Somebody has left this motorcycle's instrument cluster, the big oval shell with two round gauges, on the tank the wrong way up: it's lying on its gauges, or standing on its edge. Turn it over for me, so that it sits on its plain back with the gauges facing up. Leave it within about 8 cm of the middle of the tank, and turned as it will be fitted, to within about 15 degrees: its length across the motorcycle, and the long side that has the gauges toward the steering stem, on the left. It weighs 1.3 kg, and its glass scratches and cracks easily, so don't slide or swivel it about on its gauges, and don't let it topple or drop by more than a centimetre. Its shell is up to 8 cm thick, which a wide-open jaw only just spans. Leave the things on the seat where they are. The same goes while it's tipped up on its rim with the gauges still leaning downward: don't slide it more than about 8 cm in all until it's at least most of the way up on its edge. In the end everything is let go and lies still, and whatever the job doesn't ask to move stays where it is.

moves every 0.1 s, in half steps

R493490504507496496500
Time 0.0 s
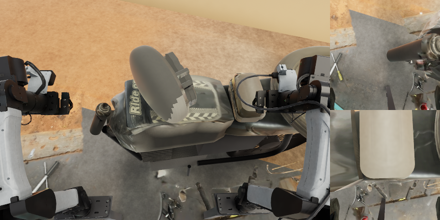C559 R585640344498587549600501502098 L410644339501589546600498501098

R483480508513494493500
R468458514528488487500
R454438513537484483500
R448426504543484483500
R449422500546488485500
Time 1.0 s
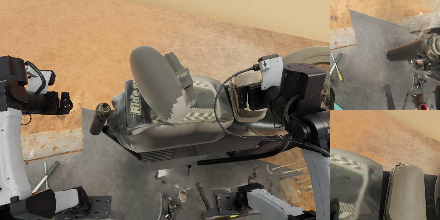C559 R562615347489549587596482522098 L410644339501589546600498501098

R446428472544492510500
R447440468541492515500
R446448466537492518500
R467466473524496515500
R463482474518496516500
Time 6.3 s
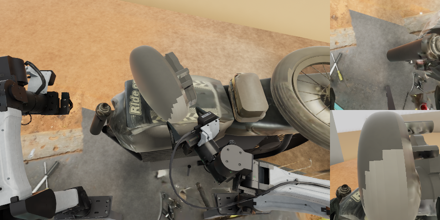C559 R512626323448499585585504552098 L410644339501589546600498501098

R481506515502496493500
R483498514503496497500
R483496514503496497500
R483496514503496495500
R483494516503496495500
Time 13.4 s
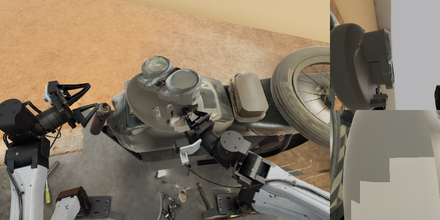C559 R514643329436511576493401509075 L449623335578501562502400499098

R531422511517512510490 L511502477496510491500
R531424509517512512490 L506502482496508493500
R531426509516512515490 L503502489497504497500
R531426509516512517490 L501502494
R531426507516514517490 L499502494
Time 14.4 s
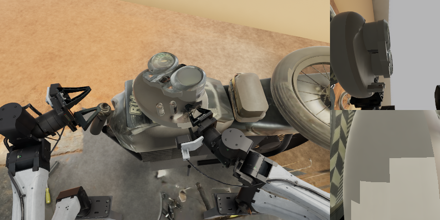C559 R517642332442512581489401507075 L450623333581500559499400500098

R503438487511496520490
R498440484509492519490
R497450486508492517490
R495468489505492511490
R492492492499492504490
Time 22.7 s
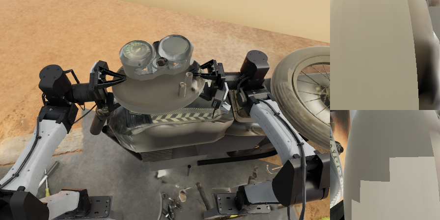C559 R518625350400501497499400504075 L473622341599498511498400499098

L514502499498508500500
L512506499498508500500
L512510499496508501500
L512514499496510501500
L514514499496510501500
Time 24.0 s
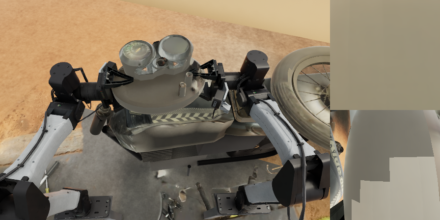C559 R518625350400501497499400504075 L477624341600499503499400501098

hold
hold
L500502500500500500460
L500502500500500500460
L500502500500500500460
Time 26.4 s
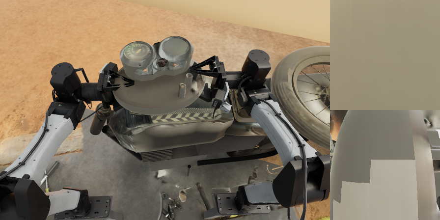C559 R519623350400500497500400502098 L478625341600499502499400502077

R499510502 L499494496
R500508502 L499492496
R500508502 L499494496
R500508502 L499494496
R500508500 L499494496
R498508500 L499494496
R506508501498504500500 L499494496
R515508503498508500500 L499494496
R535506500496514499500 L499494496
R555502499496524499500 L499490496
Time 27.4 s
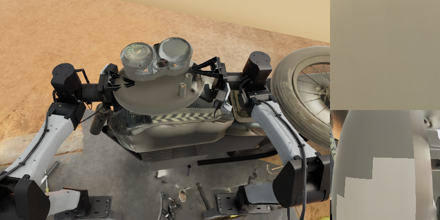C559 R521624350400500500500400501098 L478627341600499503499400505077

R572500493498532500500 L501488496506498501490
R578506489498534500500 L505486497506494501490
R579512485494538499500 L511486495510488500490
R580518481488540501500 L519480493516480498490
R557532490484530502500 L514472488518482500490
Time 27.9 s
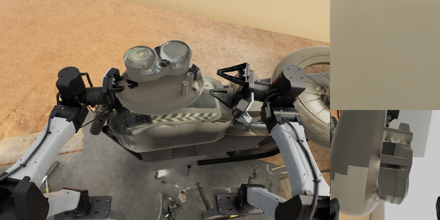C559 R536619345402499520500400494098 L479631343600501509500401512077

R555536491482532502500 L519462483520480499490
R561542489478534503500 L522454478524476498490
R557538488480532503500 L521452476526478498490
R560532484484532504500 L523452478526474498490
R568536482484536504500 L526452481526466498490
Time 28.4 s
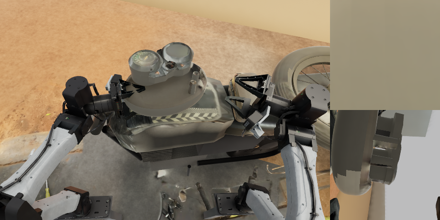C559 R549619338410499543499400495098 L486634341597506525502401514077

R553538489483528504500 L519450485526470498490
R537534493485518506500 L520444489528464495490
R533536498487514505500 L521436493532458494490
R526540504483510506500 L526428490532450494490
R514536509483504508500 L524420490533446492490
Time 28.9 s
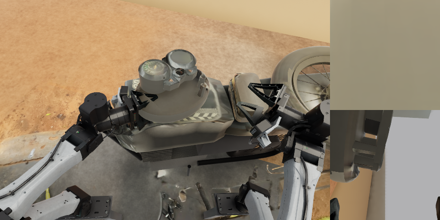C559 R556619334416499555498400494098 L495640338588514545508402516077

R509534512485500508500 L519412495535442490490
R507534513483500508500 L513408501534438488490
R508536515480500509500 L508410508532434486490
R508534515481502509500 L505412513529432485490
R507528513487502505500 L503414522527430483490
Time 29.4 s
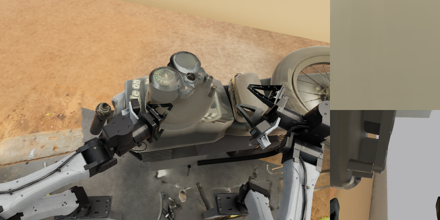C559 R556621334416499554499400498098 L505641332573515567512401510077

R506518509491502504500 L502414526524428482490
R503510505 L502410524522430482490
R501504504 L502404524520430481490
L499404523518432479490
L498404519517432477490
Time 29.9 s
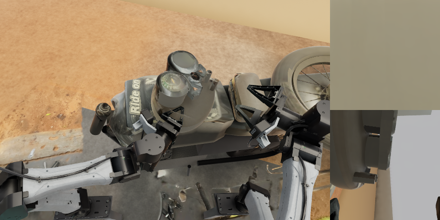C559 R556623335416500555501400501098 L513643332549512586514401506077

L495402514517436477490
L492402510517438475490
L490404509514444474490
L489410507513446476490
L489422505509450479490
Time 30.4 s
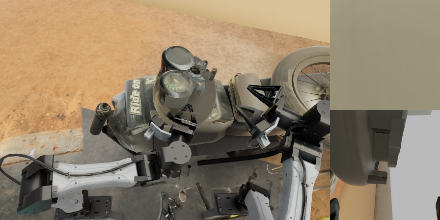C559 R556623335416500555501400501098 L518639333526505596511401502077

L490434500508454482490
L491452498506460484490
L491468498507466486490
L489490498505472486490
L489504498504478491490
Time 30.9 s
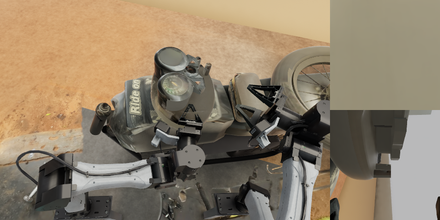C559 R556623335416500555501400501098 L519639333510501599506400501077

L489498498502484493490
L491510498503488495490
L493522498502490500490
L495530497501492504490
L500534498498496511490
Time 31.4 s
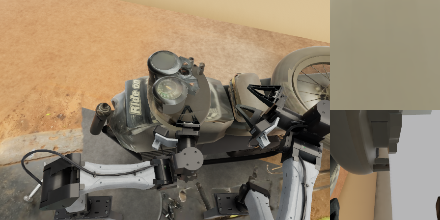C559 R556623335416500555501400501098 L518641333504499600499400499077

L501528498500498508490
L503522497
L503516497
L505516497500500508490
L505516497499500506490
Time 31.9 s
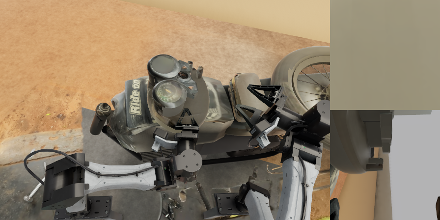C559 R556623335416500555501400501098 L517645333504499600501400499077

L505516497
L505516497
L505514497
L506510499
L506508499
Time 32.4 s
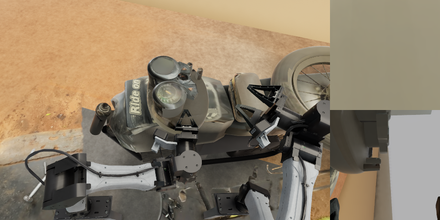C559 R556623335416500555501400501098 L517647333504500600501400500077

L506506499
L506508499
L506506499
L505508497
L505506497
L505506497
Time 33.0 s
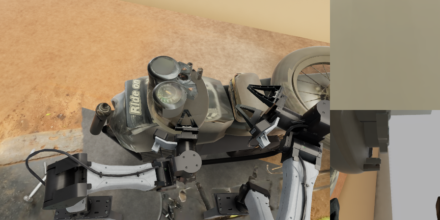C559 R556623335416500555501400501098 L517647333504499600501400499077

L505506497499500504521
L506506499499500504521
L504506499501500504518
L499520502
L497526505498498507500
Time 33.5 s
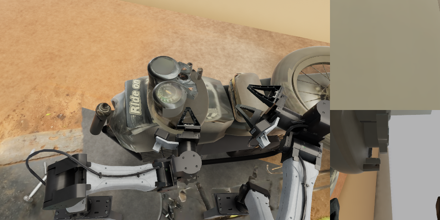C559 R556623335416500555501400501098 L518644332504498600500400498097

L497526505498498507500
L497524505
L499520502
L500518502
L500514502
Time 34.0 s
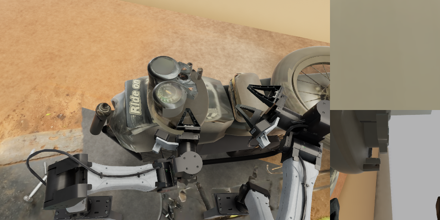C559 R556623335416500555501400501098 L518646332504499600502400499097

L500510502
L500506500
hold
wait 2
L499498488500504500500
L500494475500508500500
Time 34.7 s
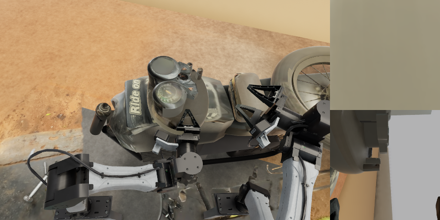C559 R556623335416500555501400501098 L518648332504500600503400499097

L497492453500518500500
L496482431501526496500
L496480441501522496500
L498480447501522494500
L495480454501520494500
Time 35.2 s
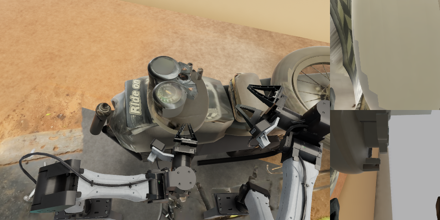C559 R556623335416500555501400501098 L517649323513500599505400499098

L494478448501522494500
L495478454501520494500
L496478466501516494500
L497478472501514494500
L496476476500514492500
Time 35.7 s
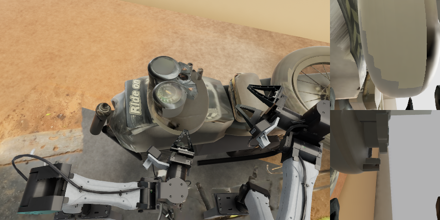C559 R556623335416500555501400501098 L516650315523500597506400499098

L496476474500514492500
L496476476500512492500
L496476476500512492500
L496478476501512494500
L496476483500510492500
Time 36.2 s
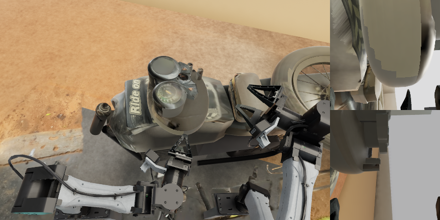C559 R556623335416500555501400501098 L515649311527500596505400499098

L497476488500508492500
L498476492500506492500
L500478492501506494500
L500478492501506494500
L499480494501506494500
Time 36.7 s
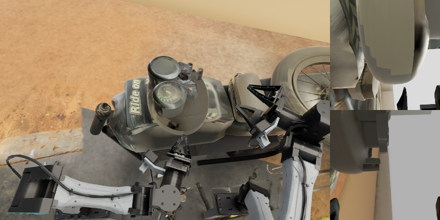C559 R556623335416500555501400501098 L515647310529500596503400499098

L499488496
L501496498
hold
hold
hold
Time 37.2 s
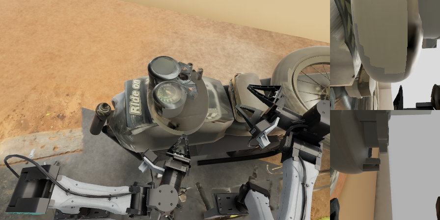C559 R556623335416500555501400501098 L515646310531499595502400498098

hold
hold
hold
hold
hold
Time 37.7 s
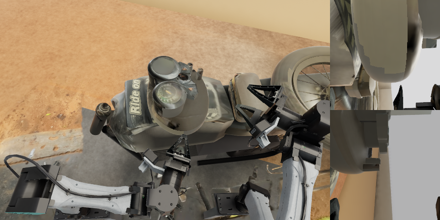C559 R556623335416500555501400501098 L515646310531499595502400498098

hold
hold
hold
hold
hold
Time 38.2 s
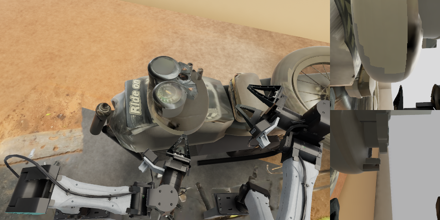C559 R556623335416500555501400501098 L515646310531499595502400498098

hold
hold
hold
hold
hold
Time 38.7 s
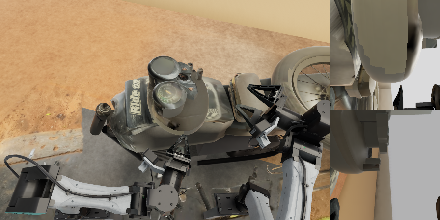C559 R556623335416500555501400501098 L515646310531499595502400498098

done
